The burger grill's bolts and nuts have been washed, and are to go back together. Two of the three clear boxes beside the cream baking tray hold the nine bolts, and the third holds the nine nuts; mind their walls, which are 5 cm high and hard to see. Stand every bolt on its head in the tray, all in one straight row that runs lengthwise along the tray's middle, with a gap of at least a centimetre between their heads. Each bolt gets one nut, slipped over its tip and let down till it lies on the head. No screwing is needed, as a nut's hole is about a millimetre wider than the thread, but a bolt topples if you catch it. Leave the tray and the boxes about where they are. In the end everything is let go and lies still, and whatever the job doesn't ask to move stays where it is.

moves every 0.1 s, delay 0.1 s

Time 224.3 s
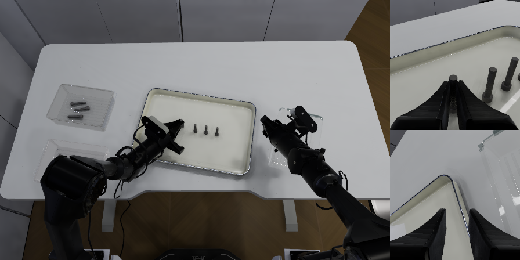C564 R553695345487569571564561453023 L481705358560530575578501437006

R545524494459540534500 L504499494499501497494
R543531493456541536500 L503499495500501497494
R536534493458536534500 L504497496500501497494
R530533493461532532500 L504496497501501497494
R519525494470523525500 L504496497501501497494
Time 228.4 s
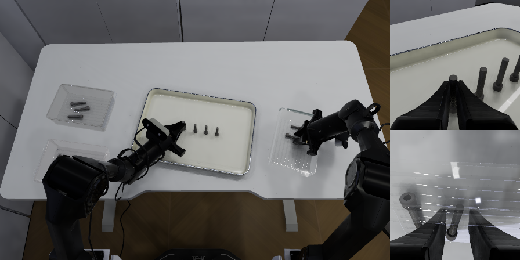C564 R573713343464592514477505403023 L482705356561528574577499436006

R497499498498501503500
R498500498498501503500
R498500498498501503500
R498500498497501503500
R498500498497501503500
R498500497498501503500
R498500497498501503500
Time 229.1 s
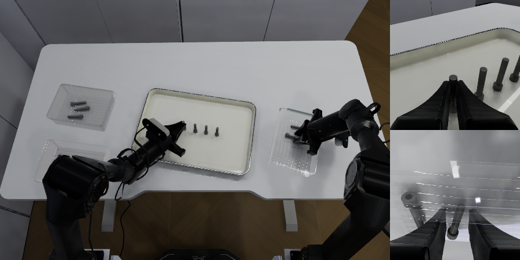C564 R573713343464592513477505403023 L482705356561528574577499436006

R498500497498501503500
R498500497497501503500
R498500497497501503500
R497500497498501503500
R498500497498501503500
R498500497498501503500
R498500497498501503500
R498500497498501503500
R498500497498501503500
R498500497498501503500
R497501497498501502500
R498501498
R499501498
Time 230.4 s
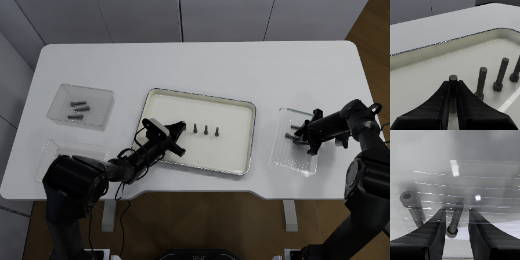C564 R573713343463592513476504403023 L482705356561528574577499436006

R499501498
R499501498498500501477
R499501499498500501477
R499501499499500501491
R499501500499500500494
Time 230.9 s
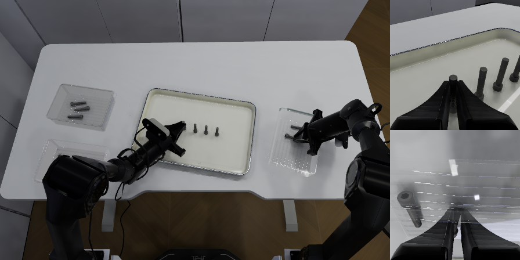C564 R573713342462592513476503403007 L482705356561528574577499436006

R500501500499501500494
R500501500499501500494
R500493500502500499494 L501502500
R500485501504500499494 L501504499499500500494
R497468501511499496494 L501503500
R495455501517498493494 L501503500
R487452502526492488494 L501501500499500500517
R479455504532486483494 L501500500500500500517
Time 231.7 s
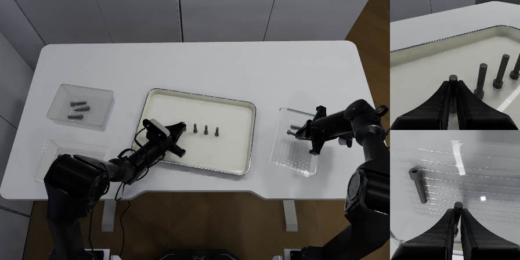C564 R572703342466591522478515404007 L482707356561529574577498436008

R467467506538478477494 L499493497500500500512
R460476507541472472494 L496486494501499499500
R456482507542469468494 L483473494499494498500
R454483508542468466494 L472465496496490497500
R454488508540469464494 L456466504488481494500
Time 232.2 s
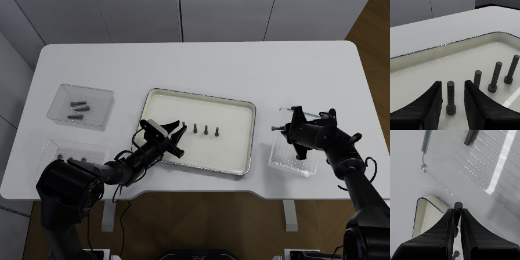C564 R558696342481580557525560424007 L480701354561527574578497437022

R454493508538469463494 L442472513480473491500
R453499507535470461494 L432487519472465488492
R452502507534471458494 L426498520467460485492
R453512506532473455494 L424505521465456482500
R454518505531476454494 L423508520464454479500
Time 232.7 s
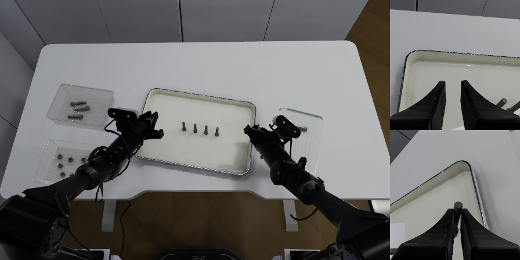C564 R540699345484556582581554479007 L458693359532546583594473478015

R457515506529479458495 L424507518465452476500
R460509506527483463495 L426504516467451474500
R471503505521488473495 L426507515468449473500
R479499505517493482495 L426510513468448473500
R486495505511496491495 L428518511468448471500
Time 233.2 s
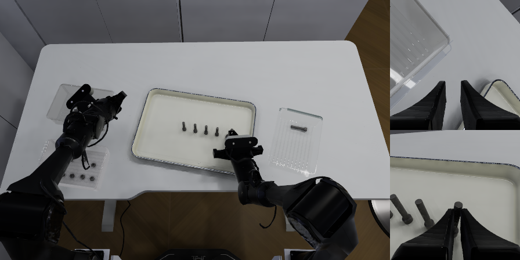C564 R526707348485537592599505514007 L428694367499577564568454556015

R490493506507498497495 L431525510468448470500
R493493505505499500495 L440530507470454473500
R495493504504500500495 L449532505473460476500
R499496500503500499495 L466525501480472482500
R501499497502499499495 L479517498486480486500
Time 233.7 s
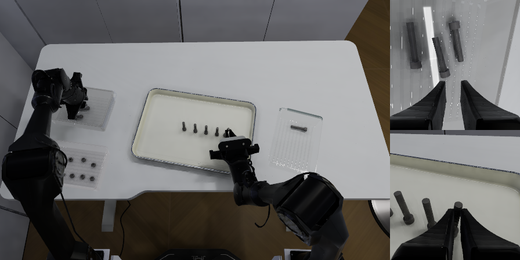C564 R525707349485534593599498516007 L403704374498596526500474596015

R501499498 L492507497492490491500
R499498498 L499500497496495495500
R497496500 L502497497498498497500
R496496500 L502497497498499498500
R497496500 L502497497
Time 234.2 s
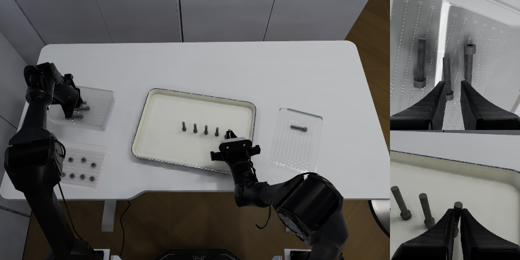C564 R526708348486534593599497516007 L400707375503598518486482597015

R496496500 L502497497
R497496500 L502498497
R496496500 L502498497
R496496500 L502498498
R496496500 L502498498
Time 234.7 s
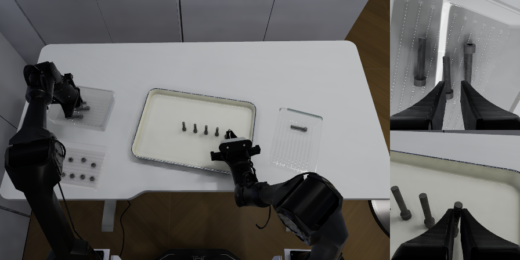C564 R526708348486534593599497516007 L400707375503598518486483598015

R497496500 L501499498
R497496500 L502499498
R497496500 L501499498
R497497500 L501499498
R498497500 L501499498
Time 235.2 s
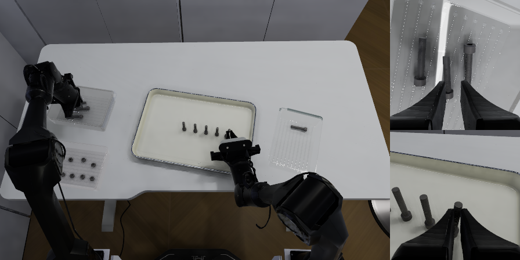C564 R525708349486533593599497517007 L400707375503598517486483598015

R498497500 L501499498
R498497500 L501499498
R498497500 L501499499
R498497500
R497497500
R498497500
R498497500
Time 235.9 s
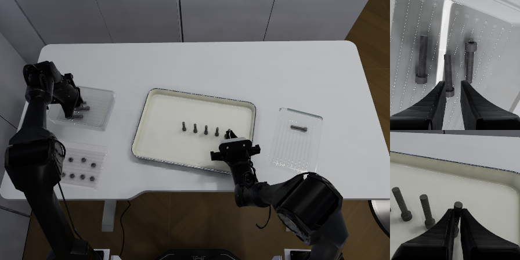C564 R525708349485533593599497517007 L400706374504599517485484598015

R498497500
R497497500
R497497500
R498498500
R498498500
R498498500
R499498500501500498495 L500502499
R499498500501501496495 L500505499499500499500
R499498501501502495495 L499512499497500498500
R499498502501503494495 L499518498496500498500
R499498502500502496495 L499517498496500498500
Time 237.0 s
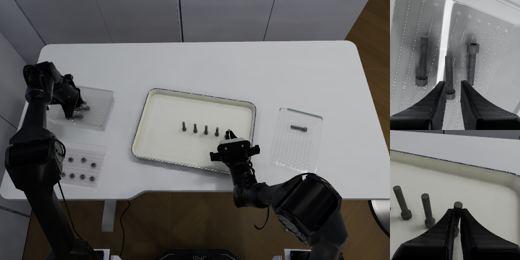C564 R525707348487533593598493516007 L400708374505599515484486598015

R498498502 L500513499497500499500
R498499501 L500506500
R498498501
R498498501
R497498501
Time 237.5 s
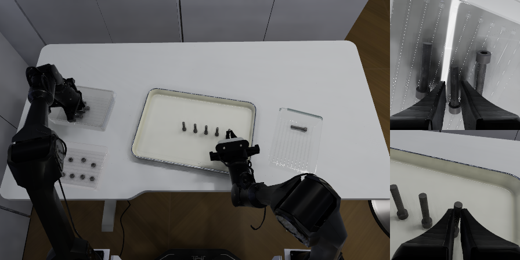C564 R526707348490534593598490515006 L400712374506599512484489598015

R498497501
R498498501
R498498501
R498497501
R498497501
R498498501
R498498501
R498497501
R498498501
R498498501
R498497501
R498497501
R498498501
R498498501
R497497501
R498498501
R498498501
R498497501
R498498501
R498498501
R498497501
R498497501 L501500500500500500485
R498498501 L500500500500500500485
R498498501 L500500500500500500494
R498497501 L500500500500500500494
R498498501 L500500500500500500494
R498498501
R498497501
R498497501
R498498501
R498498501
R498498501
R498498501
R498498501
R498498501
R498498501
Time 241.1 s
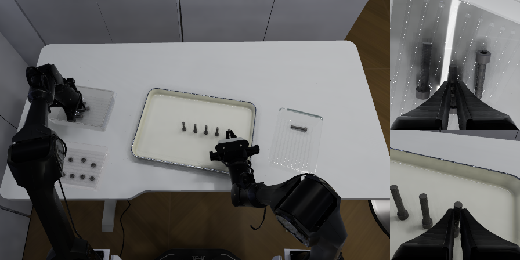C564 R526707349490534594598490515006 L400712374506599512484489598006

R499498501
R499499500
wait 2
R500500500 L500494497500501503494
R500502501 L500487495501503506494
R500502501 L511471492504503505494
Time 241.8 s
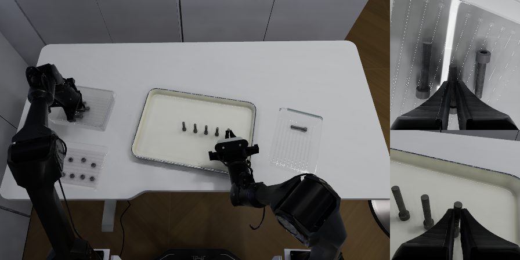C564 R525707349490534593598490515006 L400712374506599512484489598006

R500502501 L522458490507502504494
R500501501500500500518 L546455484508501500494
R500501501500500500518 L564459479507500497494
R502493498501498500512 L578474472504501496494
R504486495501496500500 L584486469501502496494
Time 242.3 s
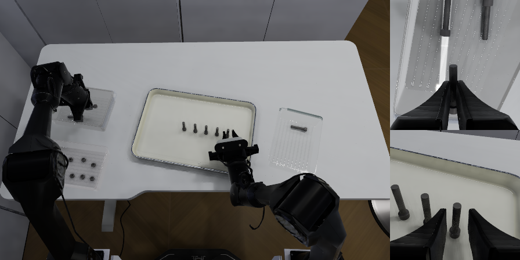C564 R525707349490534593598490515022 L415697366505598518489483598006

R513476492499493498500 L586496467500504495494
R522469492497491496500 L586500466499505495494
R530473497494488488500 L581514470498505496494
R535481502491486482500 L577526473496505497494
R539492505488484474500 L565539477493505499494
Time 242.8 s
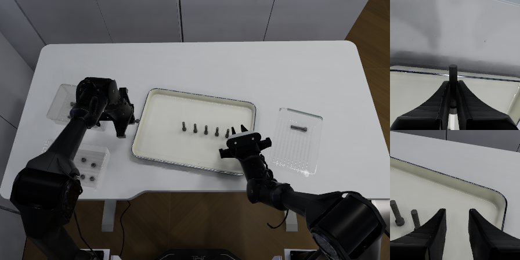C564 R532696348482538591596486525022 L450696351511599514498486599006

R541498506487482469500 L554547478490505501494
R541499508486480465500 L531540485490502502494
R543499508485480462500 L512529492491499502494
R545502507482478459500 L498516500494496501494
R546505506480478457500 L492508505496494500494
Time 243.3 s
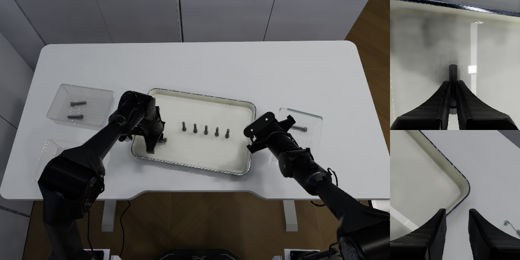C564 R549692353483563576573456553022 L466711344509600501505499600006

R547509506476476455500 L492504504498495500494
R549513505473477453500 L494502502498496500494
R549517505468476451500 L497502501499497500516
R547519504465476450500 L499501500499497500516
R539519503466480455500 L499501500499497500511
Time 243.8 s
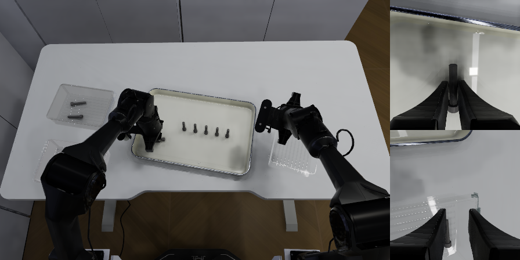C564 R565693359510588546517453587022 L465712345508600499502501600015

R531517502469482460500 L499501500
R525511501477489470500 L498502500
R524506500484493478500 L498502500
R522502499491499487500 L498502500
R521500498495503493500 L498502500
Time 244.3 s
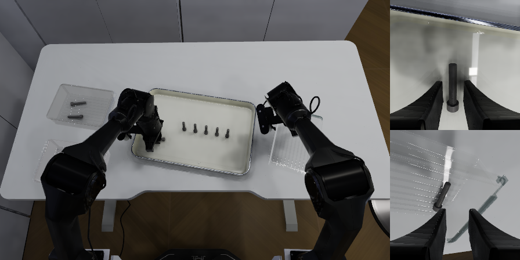C564 R573699363542588521483485597022 L465711345508600499502501600021

R514501496496505498500 L498502500
R508502495497505501500
R504503495497504501500
R503503496498503500500
R504503497
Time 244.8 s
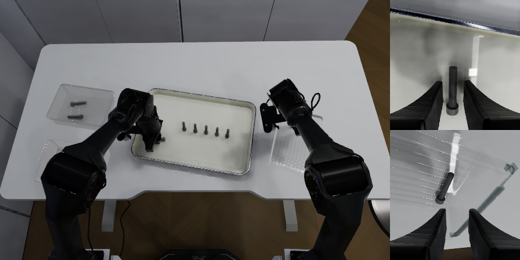C564 R575699363544588517486488598022 L464712345508600499500501600021

R504502497
R504502497
R504502497
R504502497
R504502497
R504502497
R504501497
R503500498
R503500499
R502500499
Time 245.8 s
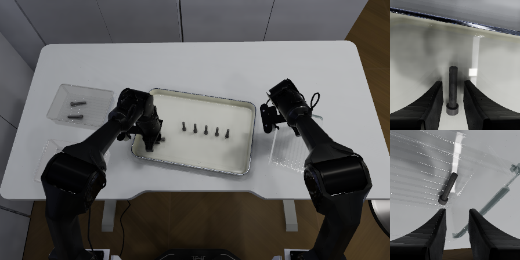C564 R576700362545588515486490599022 L464712345508600499500501600021

R502500500
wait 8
R500503500499500500500
R500506499498500500500
R500514499496500500500
R500521499494501500500
R500525499493501500500
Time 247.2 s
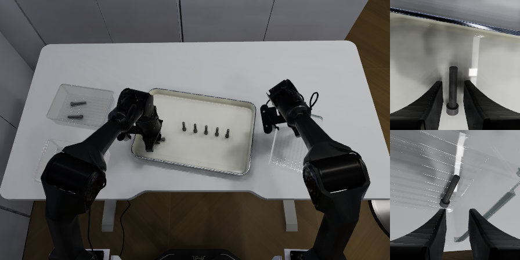C564 R577703362545588512488493599022 L464712345508600499500501600021

R499527498492501500500
R498521498494501500500
R498515498495501501500
R498507498
R498503498
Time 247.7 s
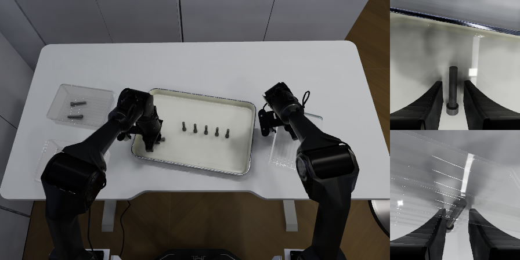C564 R577712362547588504489501599022 L464712345508600499500501600021

R498501499
R498501499
R497501499
R497501498
R498501498
R498501498
R497501498
R497501498
R498501498
R498501498
R497501498
R497501498
R498501498
R498501498
R497501498
R497501498
R497501498
R497501498
R498501498
R498501499
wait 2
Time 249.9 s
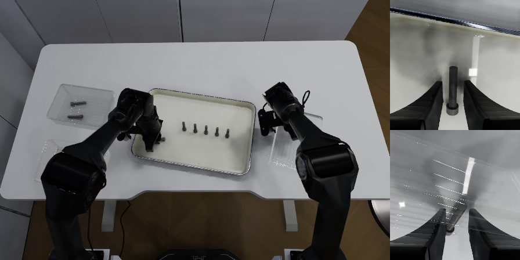C564 R577712361546589503490502599022 L464712345508600499500501600021

hold
R499500499500500500478
R499500499500500500478
R499500499500500500491
R499501500500500500494
R499501499500500500494
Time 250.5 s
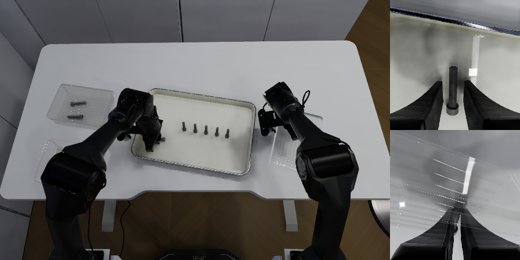C564 R577712361546589503490502599007 L464712345508600499500501600021

R499500500500500500494
R500494500503502503494 L500495500502501497500
R501488500507503505494 L499490500503502494500
R494477499515508515494 L498485500505503487500
R487468499523511522494 L497481501506504482500
R478458499533518533494 L496482505509504479500
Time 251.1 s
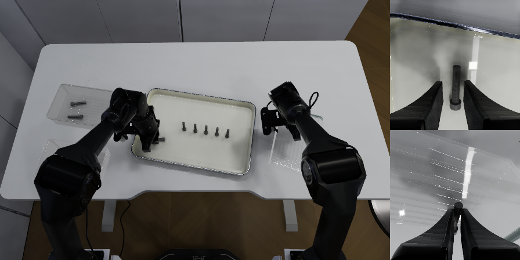C564 R577708360539592508495494600007 L463709344517599499500501600021

R471451500540523540494 L496483507511504479500
R468453501541527543494 L497491503508503484500
R466457501540529544494 L498498499505503490500
R464468501534530543494 L500506494500502495500
R463475500530530542494 L500510492496502498500
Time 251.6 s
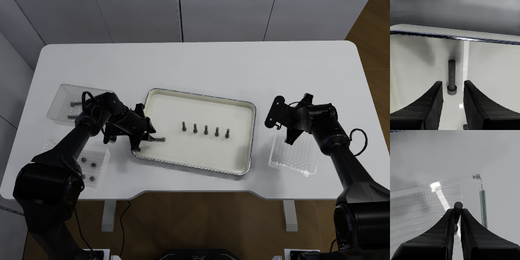C564 R567691356499587549541456580007 L461706345540592504503495600021

R465481500526530540494 L501504499498501498500
R467483499524529538494 L501499504
R470483499521529535495 L501496505
R472483498520528533495 L501497503
R474487498517528529495
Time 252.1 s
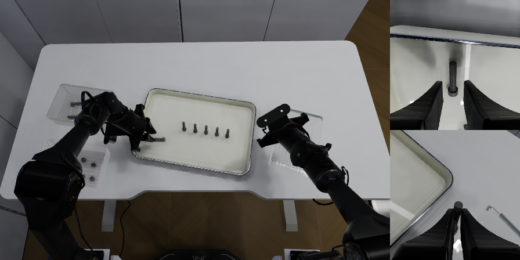C564 R554689352485562577587471541007 L461707345541591502503496600021

R476491497514528527495
R477498497512528523495
R476506497510529519495
R477520496507530512495
R478529495506531507495
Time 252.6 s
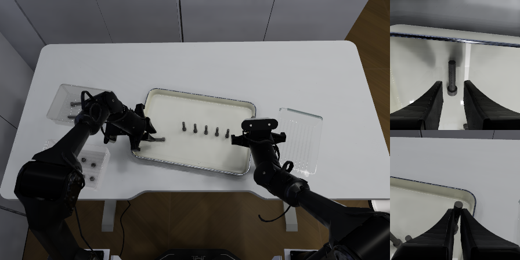C564 R540691349498546589600498503007 L461707345542591502503496600021

R483531495506528502495
R487530495506525499495
R492519497506518498495
R495509500505513499495
R499502501504507499495
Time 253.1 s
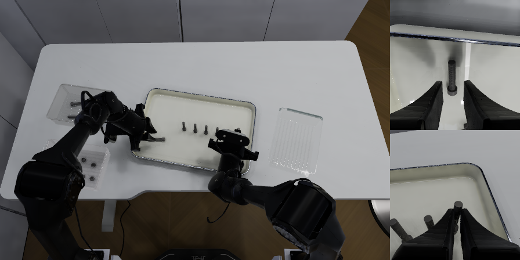C564 R530705346526542587596500471007 L461707345542591502504496600021

R501501501503504499495
R505502498502502497495
R508502496501502497495
R507500497501502497495
R506499497501501497495
